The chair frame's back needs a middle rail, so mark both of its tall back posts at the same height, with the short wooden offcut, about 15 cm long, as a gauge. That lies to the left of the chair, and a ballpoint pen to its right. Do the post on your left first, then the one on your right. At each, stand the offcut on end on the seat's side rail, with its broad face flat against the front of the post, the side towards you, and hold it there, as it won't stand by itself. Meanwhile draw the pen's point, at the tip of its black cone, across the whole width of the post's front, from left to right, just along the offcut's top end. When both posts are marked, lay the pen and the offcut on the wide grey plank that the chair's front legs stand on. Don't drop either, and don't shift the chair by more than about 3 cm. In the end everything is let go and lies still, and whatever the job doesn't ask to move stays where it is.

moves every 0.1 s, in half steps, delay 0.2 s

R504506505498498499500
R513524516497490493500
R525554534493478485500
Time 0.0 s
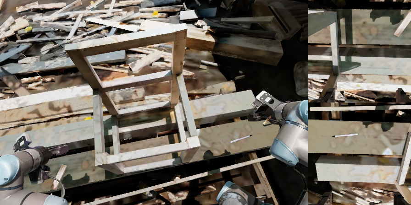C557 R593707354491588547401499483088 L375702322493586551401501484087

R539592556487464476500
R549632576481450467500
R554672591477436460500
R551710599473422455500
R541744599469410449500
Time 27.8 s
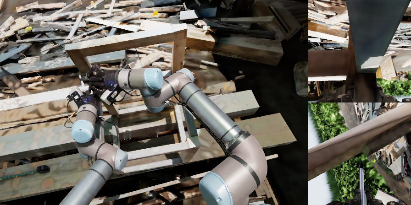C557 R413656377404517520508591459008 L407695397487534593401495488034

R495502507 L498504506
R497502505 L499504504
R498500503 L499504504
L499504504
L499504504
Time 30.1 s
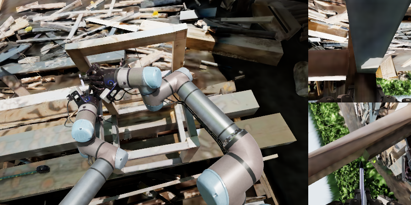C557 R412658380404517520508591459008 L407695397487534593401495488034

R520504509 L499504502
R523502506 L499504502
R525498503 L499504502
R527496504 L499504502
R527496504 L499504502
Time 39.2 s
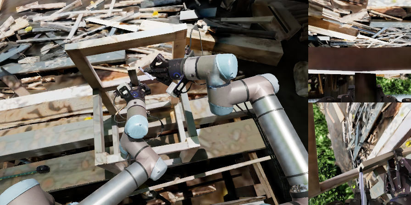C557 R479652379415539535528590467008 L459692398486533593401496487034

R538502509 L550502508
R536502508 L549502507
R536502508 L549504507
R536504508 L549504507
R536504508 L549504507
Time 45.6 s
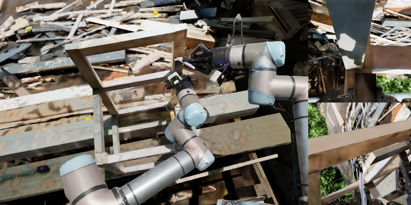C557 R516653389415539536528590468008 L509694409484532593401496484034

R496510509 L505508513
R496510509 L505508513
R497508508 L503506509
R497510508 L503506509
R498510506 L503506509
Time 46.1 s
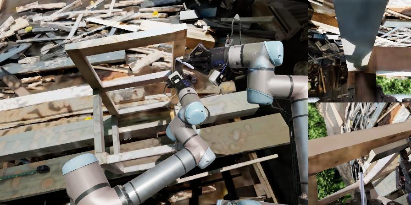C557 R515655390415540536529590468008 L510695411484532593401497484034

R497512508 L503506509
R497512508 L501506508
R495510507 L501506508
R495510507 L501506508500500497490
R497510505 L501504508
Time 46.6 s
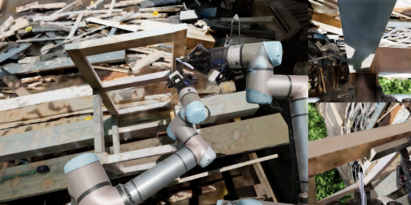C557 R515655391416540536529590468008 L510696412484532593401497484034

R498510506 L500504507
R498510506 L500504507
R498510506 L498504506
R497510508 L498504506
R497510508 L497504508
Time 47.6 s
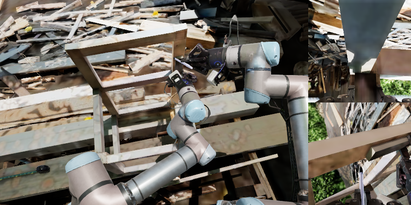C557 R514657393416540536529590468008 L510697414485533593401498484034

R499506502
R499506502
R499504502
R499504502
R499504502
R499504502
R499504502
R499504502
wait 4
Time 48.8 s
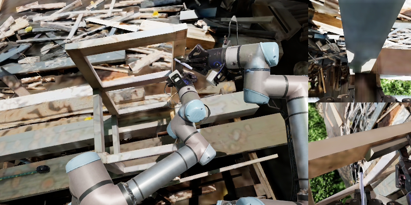C557 R514658393416540536529590467008 L510697414485533593401499484034

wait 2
R499502504
R496504509
R494506515500502500493
R492508519
R495506518
R499506516
R506502512
R512500511
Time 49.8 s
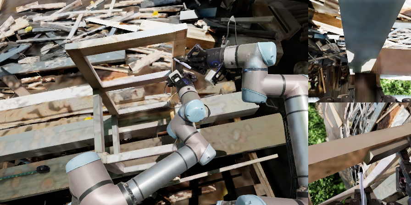C557 R513659395416540536529590467008 L510697414485533593401498484034

R519498508
R523498509
R524498507
R526498508
R526498508
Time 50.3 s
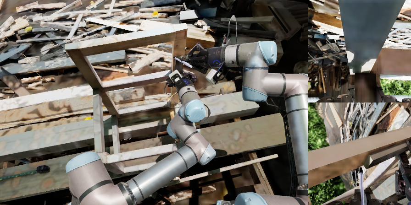C557 R515660397416540536529590467008 L510697414485533593401498484034

R526498508
R524498507
R524498507
R524498507
R526498508
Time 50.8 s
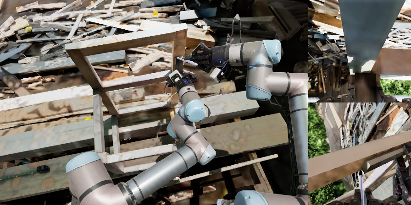C557 R519660398416540536529590467008 L510697414485533593401498484034

R526498508
R526498508
R524498507
R524500507
R524500507
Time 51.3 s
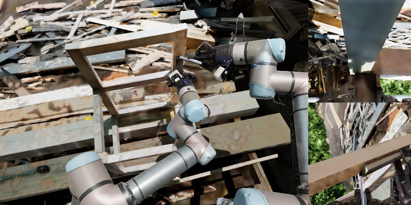C557 R522660399416540536529590467008 L510697414485533593401498484034

R524498507
R526498508
R526498508
R526498508
R524498507
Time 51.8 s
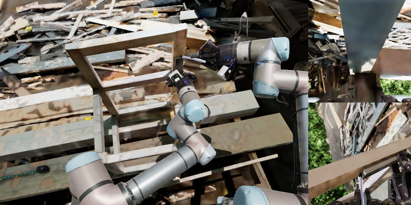C557 R526660400416540536529590467008 L510697414485533593401498484034

R524498507
R525498506
R525498506
R525498506
R524496504 L498500499
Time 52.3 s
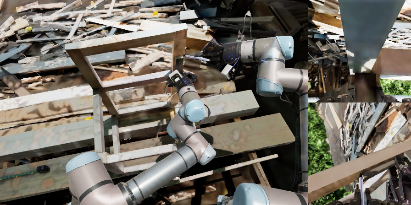C557 R529660401416540536529590467008 L510697414485533593401498484034

R525494503 L497496498
R522488496 L493490493
R522484489 L492484487
R519480484 L489480485
R514478480 L490478483
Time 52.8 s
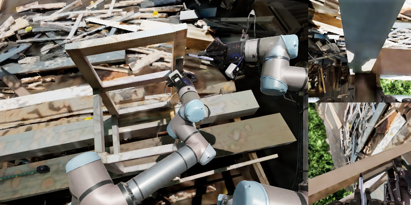C557 R533660401416540536529590467008 L510697414485533593401498484034

R510478478 L490480486
R508480481 L492484487
R507482483 L494488491
R506482485 L495492494
R505484486 L496494495
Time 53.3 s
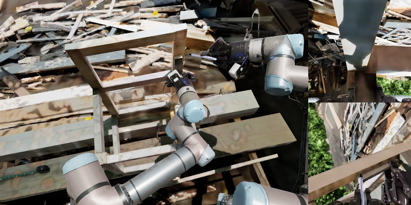C557 R535657399416540536529590467008 L509695412485533593401498484034

R505484486 L497494498
R504486488 L497496498
R504486488 L497496498
R502488490 L498496499
R502488490 L498496499
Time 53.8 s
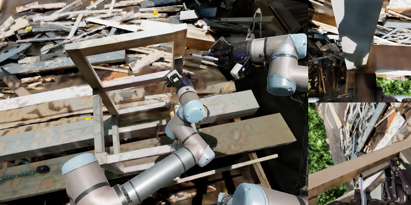C557 R535655397416540536529590467008 L509694412485533593401498484034

R501490491 L498496499
R501490491 L497496498
R501490491 L497496498
R501490491 L497496498
R503490492 L498496499
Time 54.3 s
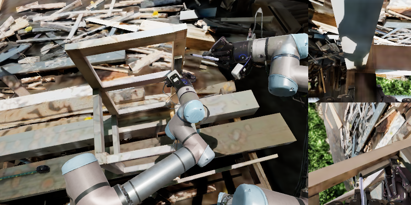C557 R536654396416540536529590467008 L509694412485533593401498484034

R503490492 L498496499
R503490492 L498496499
R503490492
R501490491
R501490491
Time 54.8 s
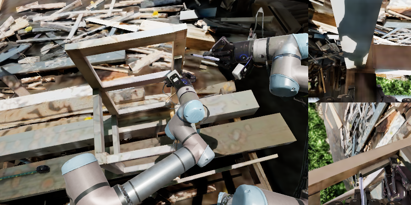C557 R536654395416540536529590467008 L509694412485533593401498484034

R501490491
R502492494
R501492496
R501494498
R501494498
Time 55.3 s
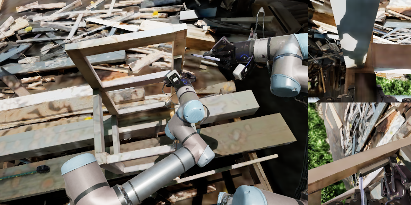C557 R536653394416540536529590467008 L509694412485533593401498484034

R501496498
R501496498
hold
hold
R500496497
R500496497
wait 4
L487492494499502504490
L450466477494504515490
L392432452487508530490
L326398418480512547490
L264382384472516558490
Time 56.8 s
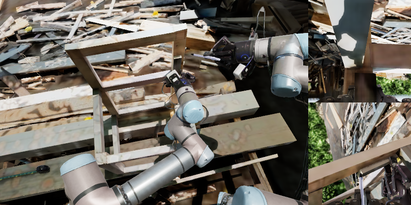C557 R536652393416540536529590467008 L507693411485533593401496485034

L301406401477512550490
L270414379474516555490
L330444408480512540490
L303452387475514546490
L289464375474514548490
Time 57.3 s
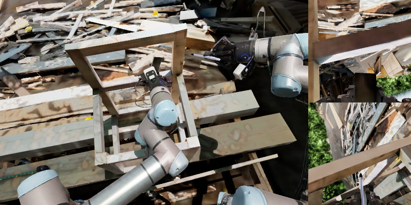C557 R536652393416540536529590467008 L478678397481540590405470494034

L331476397478512538490
L333486396479512537490
L370494417482510529490
L407498440488506521490
L441500462492504514490
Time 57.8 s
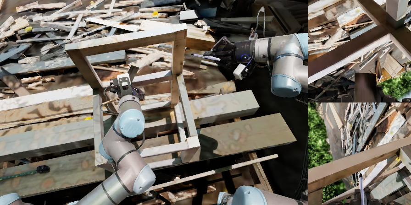C557 R536652393416540536529590467008 L451672381478546586414450505034

L468500480495502507490
L482500490
L491500496
L495500497
hold
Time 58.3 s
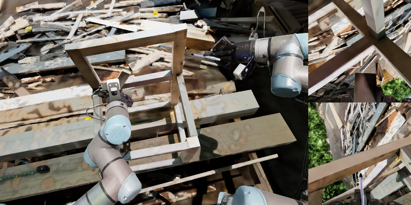C557 R536652393416540536529590467008 L442672375477548585418444509034

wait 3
L489504502499498502490
L460518509495496504490
L413538517488492504490
L356562521479488505490
L301584520471482507490
L252604510464478506490
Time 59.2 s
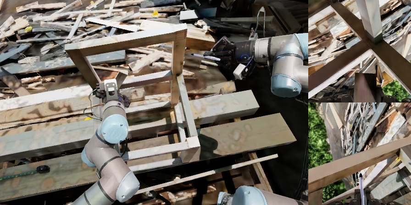C557 R536652393416540536529590467008 L437674375475549583418443509034

L295586504471482504490
L268596487467480502490
L247604465465478498490
L294584466472482498490
L270594445469480495490
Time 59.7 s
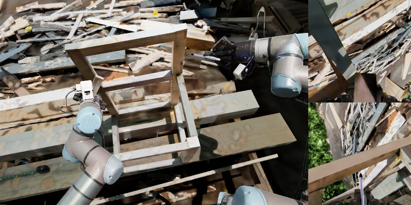C557 R536652393416540536529590467008 L406688377466561571419443510034

L259600422467480492490
L307580434474484492490
L296586412474482489490
L301586398476482486490
L301588383475482483490
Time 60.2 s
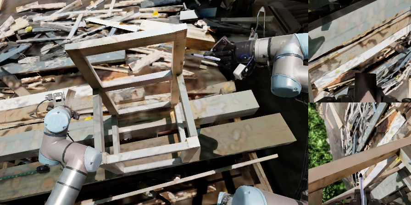C557 R536652393416540536529590467008 L371702369461573557416447511034

L314584378478482482490
L346570388481486485490
L386552411486488488490
L428534442493494493490
L458520466496496495490
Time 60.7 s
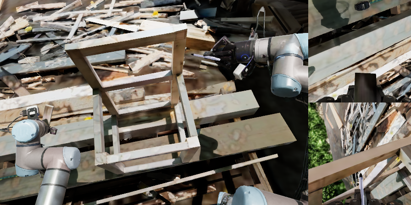C557 R536652393416540536529590467008 L343714353463582544411455509034

L478510482
L490504493
L495500497
hold
hold
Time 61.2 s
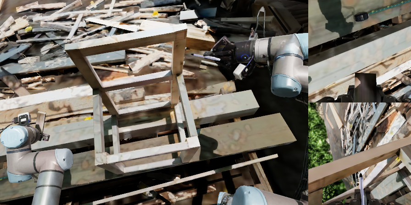C557 R536652393416540536529590467008 L337718347464584541410457508034

hold
L498524503494502501490
L492586509477506501490
L486678510454510502490
L480780498427518503490
L481746492434516503490
L479804464420520500490
L485728463437516500490
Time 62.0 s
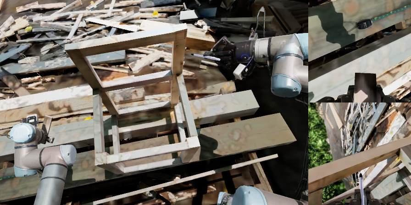C557 R536652393416540536529590467008 L335735348465589528411459518034

L486776429422520497490
L489710439441516498490
L491750404427520493490
L494688421446514494490
L497710393435518491490
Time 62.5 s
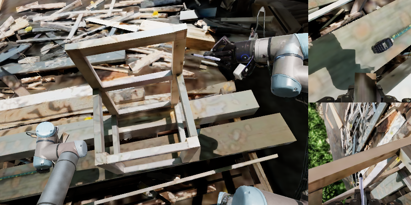C557 R536652393416540536529590467008 L333774341466594498413470540034

L499700380435518489490
L500672388444516490490
L501624415457512492490
L500576444473506496490
L500542468485504497490
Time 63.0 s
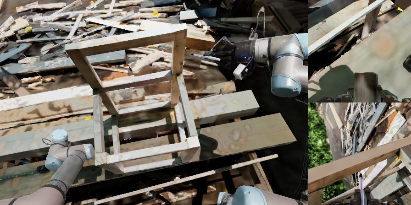C557 R536652393416540536529590467008 L332803326469591471417489554034

L500520483493502500490
L499510492
L501506496
L500504497
hold
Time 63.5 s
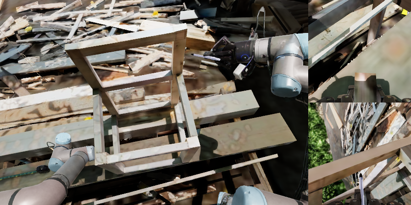C557 R536652393416540536529590467008 L332810321470588464418495557034

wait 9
R500506503496500499493
R503522507491502499493
R506550516481504496493
R508582523470508494493
R514620532456512489493
R519658535444518486493
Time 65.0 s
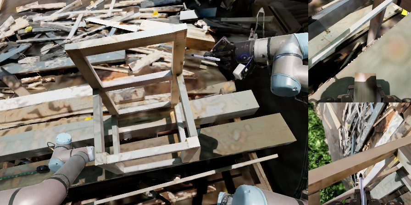C557 R537654394416542536529589464008 L332811321469588464418495557034

R524692539435522481493
R528724537426528477493
R534750531417534472493
R540772523412538465493
R531714515432530472493
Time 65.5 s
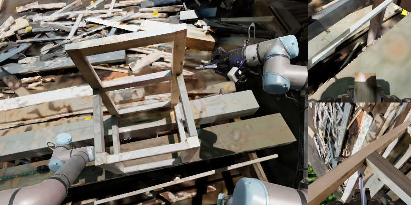C557 R540679400423558529530572437008 L332811321469588464418495557034

R535724505430534468493
R542738495427538461493
R553764483421546452493
R543714484437536461493
R551724472435540453493
